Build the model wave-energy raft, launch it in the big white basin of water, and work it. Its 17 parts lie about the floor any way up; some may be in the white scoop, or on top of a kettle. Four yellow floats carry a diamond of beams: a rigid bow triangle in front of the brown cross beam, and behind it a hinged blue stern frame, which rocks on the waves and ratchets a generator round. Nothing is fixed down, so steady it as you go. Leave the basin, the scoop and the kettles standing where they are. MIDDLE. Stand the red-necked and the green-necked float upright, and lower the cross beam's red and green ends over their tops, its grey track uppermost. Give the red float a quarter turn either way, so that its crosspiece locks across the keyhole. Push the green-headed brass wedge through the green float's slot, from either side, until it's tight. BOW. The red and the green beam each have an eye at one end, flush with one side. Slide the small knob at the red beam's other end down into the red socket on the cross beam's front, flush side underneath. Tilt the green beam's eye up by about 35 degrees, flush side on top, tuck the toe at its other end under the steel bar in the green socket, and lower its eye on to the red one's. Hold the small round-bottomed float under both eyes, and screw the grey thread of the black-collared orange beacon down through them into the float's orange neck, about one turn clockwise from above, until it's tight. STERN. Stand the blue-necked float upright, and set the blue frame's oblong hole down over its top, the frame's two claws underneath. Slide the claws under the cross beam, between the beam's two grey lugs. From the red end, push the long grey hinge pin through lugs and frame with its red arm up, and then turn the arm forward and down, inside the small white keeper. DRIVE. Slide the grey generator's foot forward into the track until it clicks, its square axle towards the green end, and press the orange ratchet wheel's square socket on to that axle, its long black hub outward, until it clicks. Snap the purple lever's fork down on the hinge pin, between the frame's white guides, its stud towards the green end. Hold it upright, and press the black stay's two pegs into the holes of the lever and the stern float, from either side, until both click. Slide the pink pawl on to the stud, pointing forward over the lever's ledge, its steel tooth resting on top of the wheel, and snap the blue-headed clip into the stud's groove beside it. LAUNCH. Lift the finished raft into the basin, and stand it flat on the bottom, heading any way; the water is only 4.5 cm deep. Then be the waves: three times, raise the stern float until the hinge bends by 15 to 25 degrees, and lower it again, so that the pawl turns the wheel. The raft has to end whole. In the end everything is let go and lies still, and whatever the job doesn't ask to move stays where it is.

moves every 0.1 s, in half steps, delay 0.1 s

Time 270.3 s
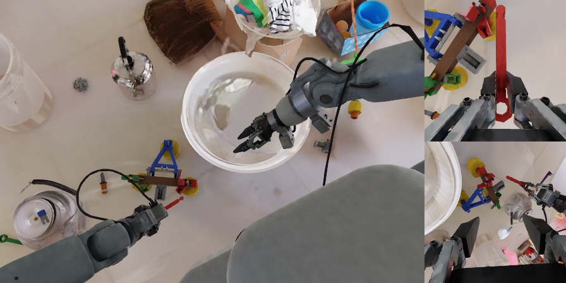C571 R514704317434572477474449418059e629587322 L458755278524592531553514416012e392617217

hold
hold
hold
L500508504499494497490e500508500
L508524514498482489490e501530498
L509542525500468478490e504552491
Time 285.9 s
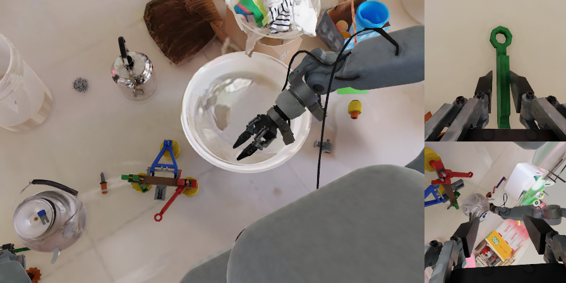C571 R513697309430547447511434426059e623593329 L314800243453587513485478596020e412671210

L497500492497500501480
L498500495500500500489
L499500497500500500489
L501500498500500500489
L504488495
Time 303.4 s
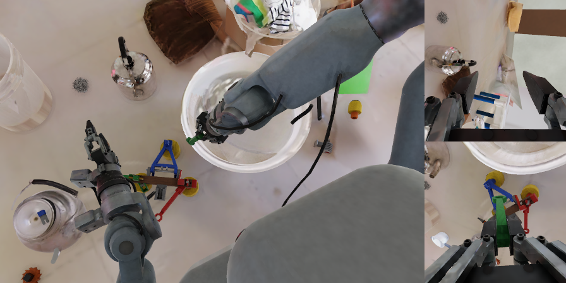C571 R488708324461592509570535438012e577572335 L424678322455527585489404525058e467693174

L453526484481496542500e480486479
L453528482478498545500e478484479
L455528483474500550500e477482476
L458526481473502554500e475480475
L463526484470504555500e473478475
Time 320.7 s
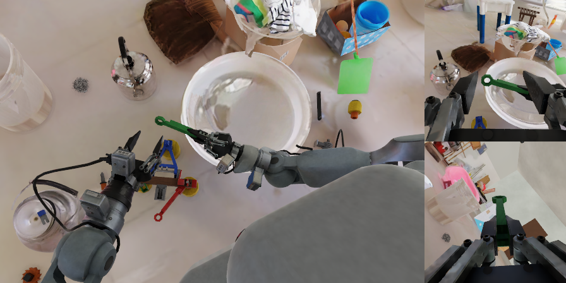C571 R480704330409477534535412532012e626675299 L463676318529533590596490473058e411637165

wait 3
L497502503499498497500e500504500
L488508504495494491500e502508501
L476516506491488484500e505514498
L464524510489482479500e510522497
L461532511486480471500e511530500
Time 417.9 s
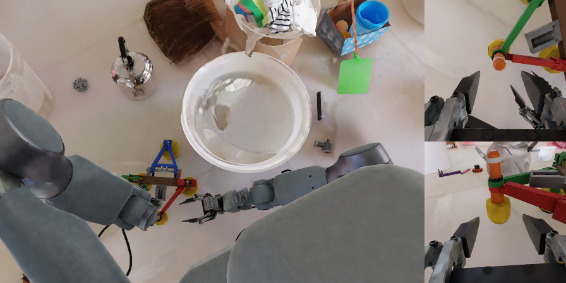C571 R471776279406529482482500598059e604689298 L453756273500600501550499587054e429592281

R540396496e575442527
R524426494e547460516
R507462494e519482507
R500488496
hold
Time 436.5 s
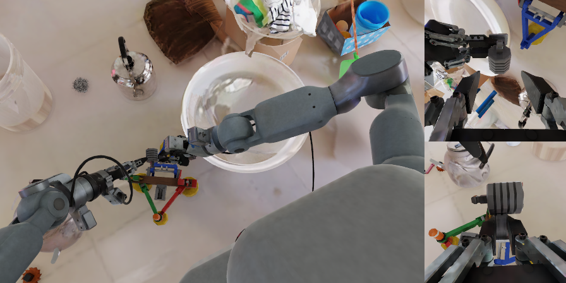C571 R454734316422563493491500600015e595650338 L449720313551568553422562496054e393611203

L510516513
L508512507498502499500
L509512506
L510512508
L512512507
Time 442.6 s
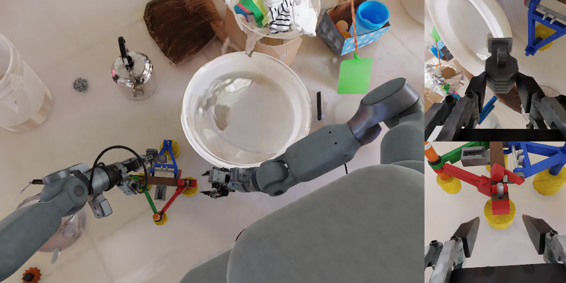C571 R489769303429571506508499600058e608661327 L455728319552568552422563496036e392613219

hold
R488508504500500500487
R477516504500500500487
R473522504498500499485
R477520504498498499492
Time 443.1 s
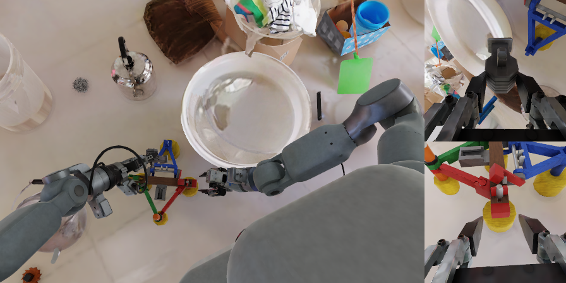C571 R486771303429571506508499600047e606662327 L455728319552568552422563496036e392613219

R481516503500500500495
R486514503
R487512501
R489510502
R489508502
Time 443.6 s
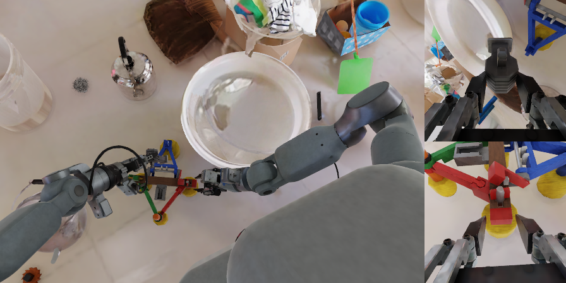C571 R482775304430571506508499600041e602665327 L455728319552568552422563496036e392613219

R491508501
R491508501
R492506499
R494504500
R496502500500500500460
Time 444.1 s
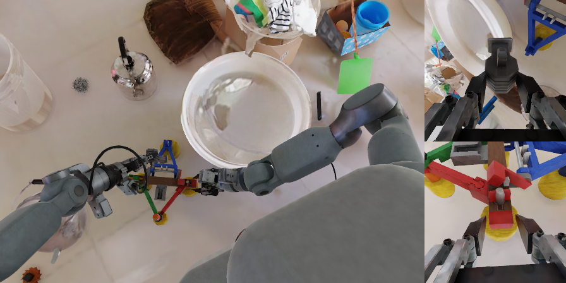C571 R480777304430571506508499600041e600666327 L455728319552568552422563496036e392613219

R496500499500500500460
R496500499500500500471
R498500499500500500472
R498500499500500500472
R498500499500500500473
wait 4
L501502503499502502490e500500504
L500504504504506506490e501500509
L499508508509514510490e502500518
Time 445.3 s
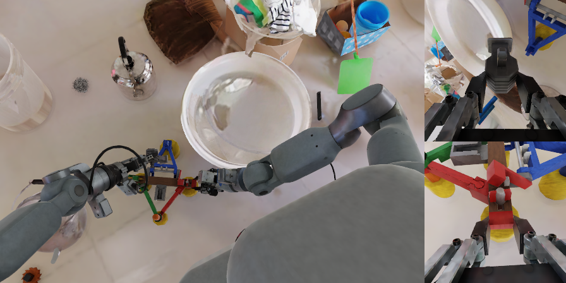C571 R480777304430571506507499600028e599667327 L456728320552568552421561498036e393613220

L498512510511520515490e501500524
L499516514516524519490e503500531
L506518513520532521490e503500536
L507522509518538524490e506500541
L509524510520542525490e507500543
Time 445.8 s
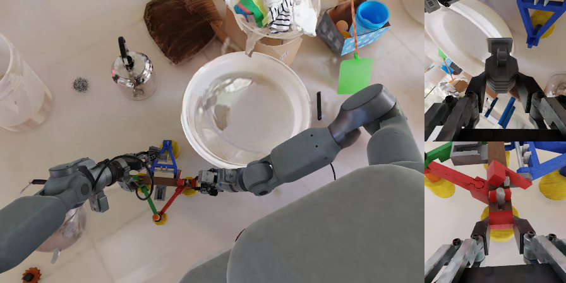C571 R480777304430571506507499600028e599667327 L457732322553569549415545529036e393613227

L515524506523548524490e510500547
L517528496522552526490e511502549
L517532489520556525490e513502550
L519534484518560524490e515502551
L513538477517560524490e516502551
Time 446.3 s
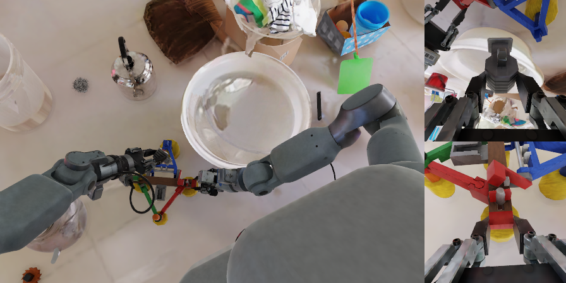C571 R480777304430571506507499600028e599667327 L462738320558572537431519570036e396613238

L508540469515560523490e517502550
L501542464511560521490e517502545
L495540464509556521490e517504543
L487538467507552520490e517502539
L483536466503548519490e517504534
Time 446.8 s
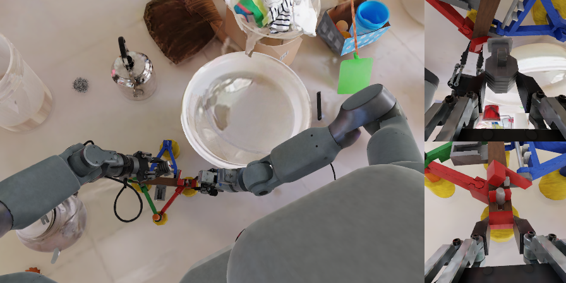C571 R480777304430571506507499600028e599667327 L463749310556582511482499598036e400614250

L480530473502542516490e514504531
L481524477501534513490e512502524
L484518485501524509490e510502519
L490512492500512504490e506502511
L494506498e502500505
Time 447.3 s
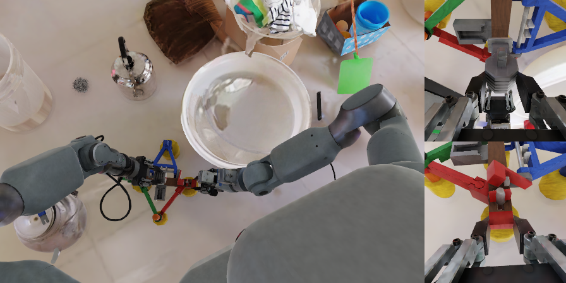C571 R480777304430571506507499600028e599667327 L459754304549587499508497600036e403614255

hold
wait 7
L500504500
L500508500
L501510498
L501512498
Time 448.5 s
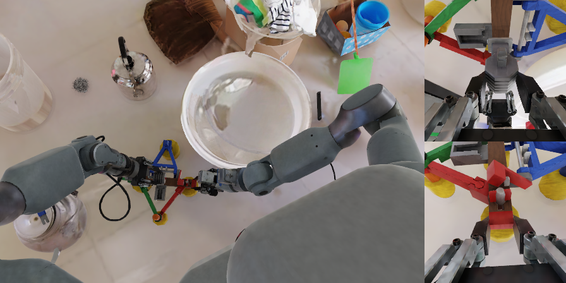C571 R480777304430571506507499600028e599667327 L458755304549587498509497600036e403615256

L500512500
L500510500
L500510500
L500510500501500503490
L500510500
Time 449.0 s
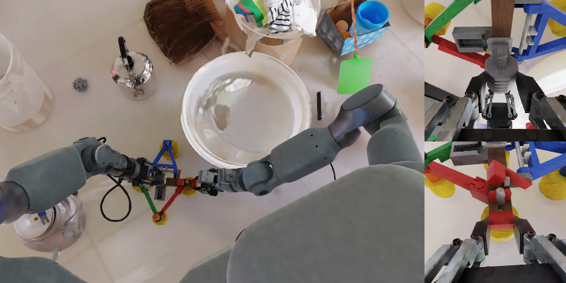C571 R480777304430571506507499600028e599667327 L458758304548588499509497600036e404617257

L503510499
L501508496
L499504497
hold
hold
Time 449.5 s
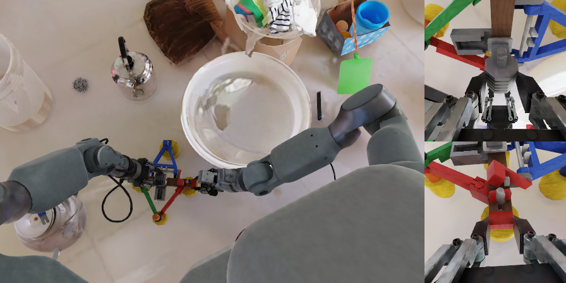C571 R480777304430571506507499600028e599667327 L458759304548588499509496600036e404617257

hold
L500502496
L499504491
L500504489
L501504487
L501502487
L501502487
L500502489
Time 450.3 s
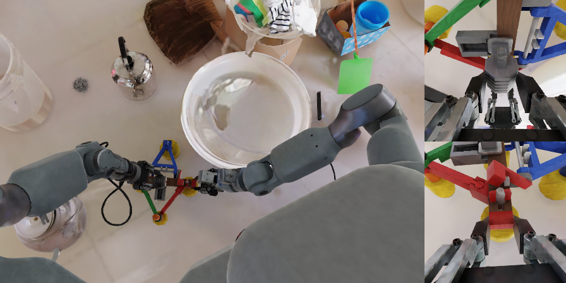C571 R480777304430571506507499600028e599667327 L458760302548588499509497600036e403617257

L500502489
L500502485e502492505
L501502487e504492506
L499500491
L500500496
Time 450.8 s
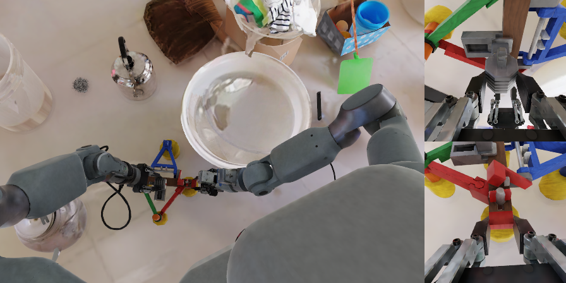C571 R480777304430571506507499600028e599667327 L458761300548588499509496600036e403616257

L500500496
L500500496
L500500496
L500500496
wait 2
L501500492
L499500487
L500500485
L501498492
L500498496
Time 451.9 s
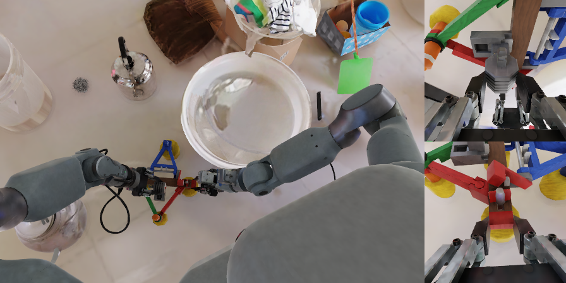C571 R480777304430571506507499600028e599667327 L458761297548588498509497600036e403616256

L500500494
L501500496e504490506
L500498496e505490509
L500498496
L500500494
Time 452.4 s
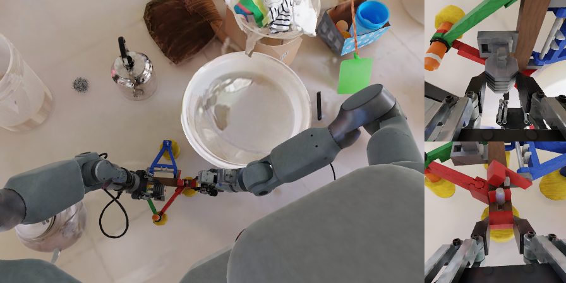C571 R480777304430571506507499600028e599667327 L457761294548588498509497600036e403615255

L500500494
L500498496
L501498496
L501500496
Le505492509
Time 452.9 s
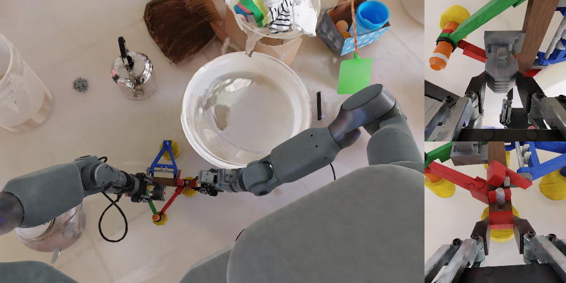C571 R480777304430571506507499600028e599667327 L457761292548588499509497600036e402614255

Le505494510
hold
hold
hold
L500498500500502500514
L500500500500502500511
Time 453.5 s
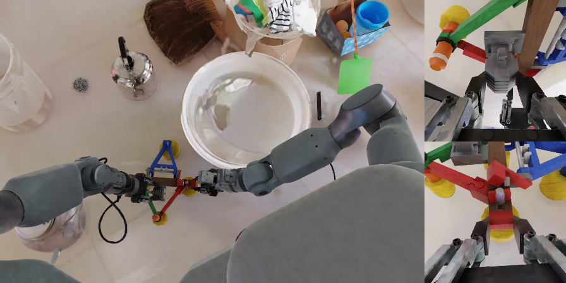C571 R480777304430571506507499600028e599667327 L457761292548588499509497600036e403613256

L500500500500500500509
L502500505
L502500505
L500500504
hold
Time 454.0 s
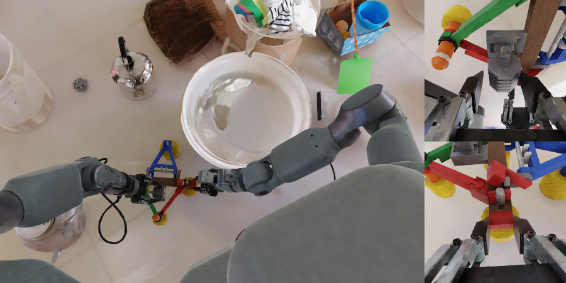C571 R480777304430571506507499600028e599667327 L457761292548588498509497600045e403612255

L493490502
L489478502
L484472502
L487472501
L487476499
L487474501500500500515
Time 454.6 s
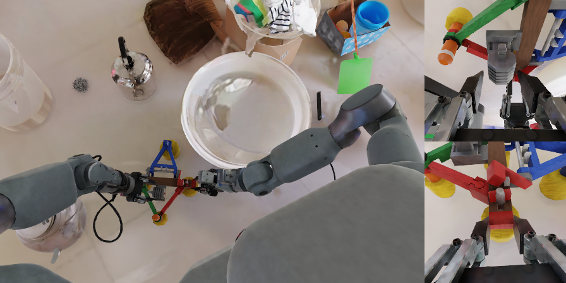C571 R480777304430571506507499600028e599667327 L455756292548588499509497600045e402609253

L487472501500500500515e500474496
L487474501500500500510e501474496
L492486499
L498494499
hold
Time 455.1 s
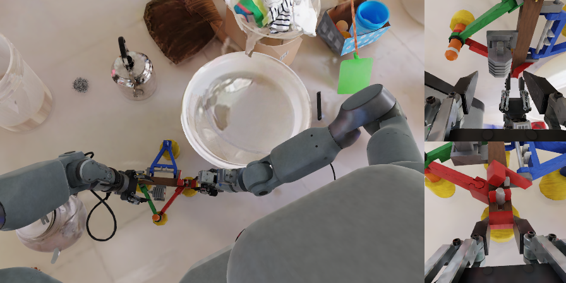C571 R480777304430571506507499600028e599667327 L452751293547588499509497600058e401604251

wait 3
L459502506502494505500e495494490
L348506520509478525500e486478460
L205502524516458551500e477460422
L278496514511468539500e483472444
L231476485513462544500e483470429
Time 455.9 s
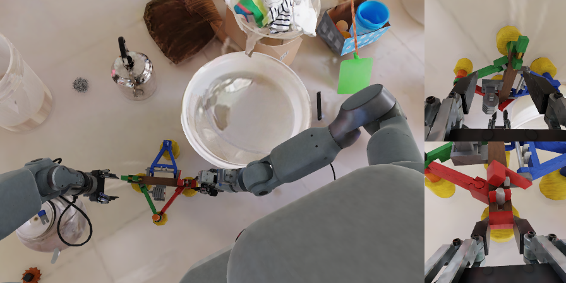C571 R480777304430571506507499600028e599667327 L413751295525596512491490599058e398599240

L130448441518448563500e481466394
L208458439512460547500e485478417
L249446406509464542500e492486422
L220426369510458551500e494488405
L292448384504466538500e496496428
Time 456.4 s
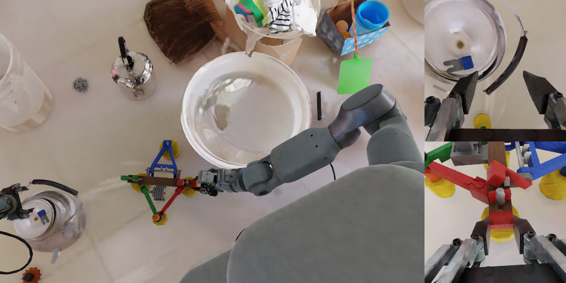C571 R480777304430571506507499600028e599667327 L348741281481595524468471590058e396595223

L363460406502478527500e498500450
L396464431502484522500e500502461
L429480440499488513500e500504472
L483492489
L494494504
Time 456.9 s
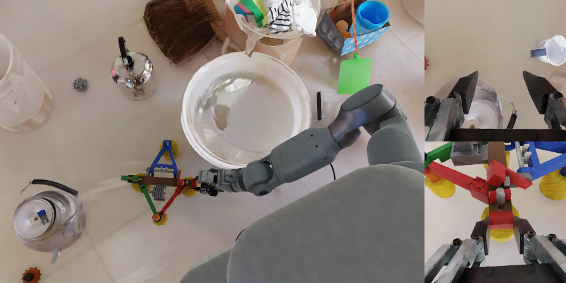C571 R480777304430571506507499600028e599667327 L318733261460589520459463583058e395595211

L497498501
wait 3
L497504497499500504500e500502506
L494518487495498507500e498506521
L497544469489500511500e497514540
L500564451483502517500e496526559
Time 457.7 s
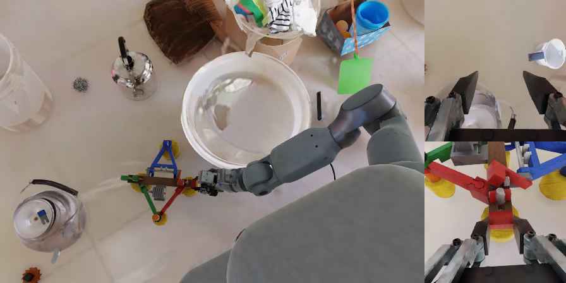C571 R480777304430571506507499600028e599667327 L316734260455588519460462584058e395596214

L505580433477504521500e497540574
L515590424472508523500e500556584
L524596417469514524500e503574587
L541600413467520524500e508590585
L553598409468526522500e515602577
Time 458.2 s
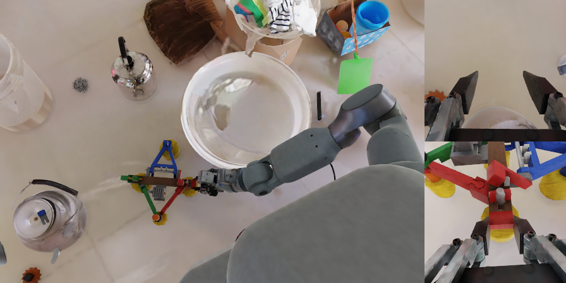C571 R480777304430571506507499600028e599667327 L317754243435576506478474594058e396611234

L568596413467532517500e521610566
L577588414469532514500e527612551
L581580424472532511500e530606538
L577566434476528506500e529592524
L566552446482522502500e525570514
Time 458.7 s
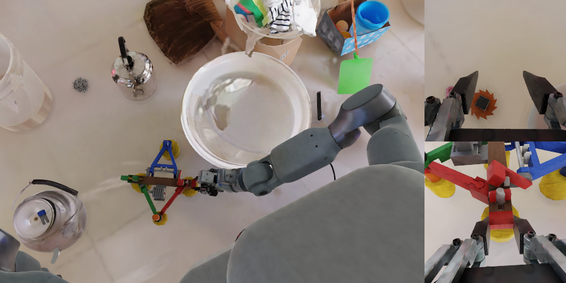C571 R480777304430571506507499600028e599667327 L331772228427568508505493600058e400632247

L542530465489514502500e517544507
L518514481494504500500e507518503
L505504493
hold
hold
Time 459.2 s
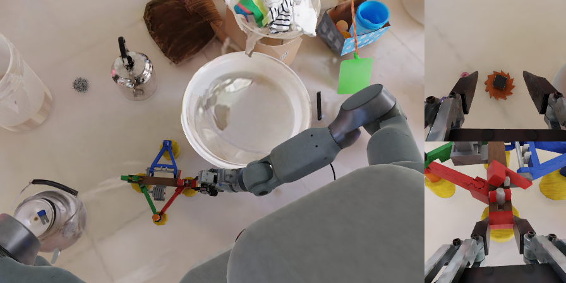C571 R480777304430571506507499600028e599667327 L338777223427568509513500599058e403641248

hold
hold
L500512500500508500489
L497524501500516500489
L495530496500518500492
L493530497499518502500
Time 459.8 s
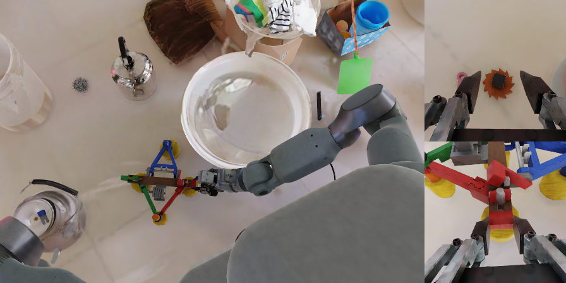C571 R480777304430571506507499600028e599667327 L338781223429568516522500598049e404645246

L495522496499512502500e497524469
L494522498500512500490e497522469
L489524500502510501490
L492528499501512503493
L495530502499514502500
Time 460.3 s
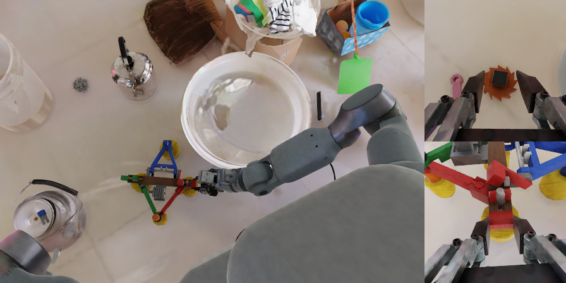C571 R480777304430571506507499600028e599667327 L336787223431568523532500595040e405652241

L497522501500510500500
L495520502
L493524502
L492528503
L492528503
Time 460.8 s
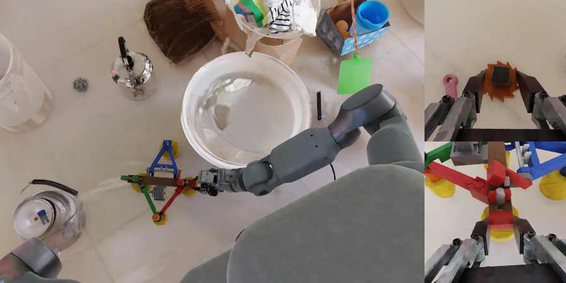C571 R480777304430571506507499600028e599667327 L335794224432568527537500593040e408659238

L493516502500500500460
L496504499500500500460
L498500499499500502472
L499500497499500502479
L498500499502500501479e495498490
